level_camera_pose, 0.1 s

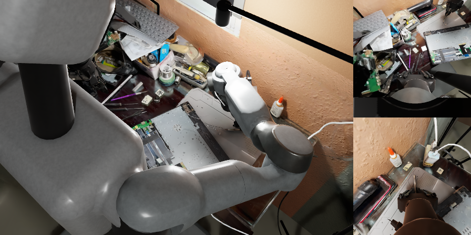R 241 1132 636, 31 95 -1, -5 0 -100, 9. L -254 1015 736, 25 96 9, 33 0 -95, 28. Camera 1147, 0 85 52, 100 0 0
R560783409531595499495500400009 L437754434525596509533500405028

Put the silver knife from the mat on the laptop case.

R563783409531595499495500400002
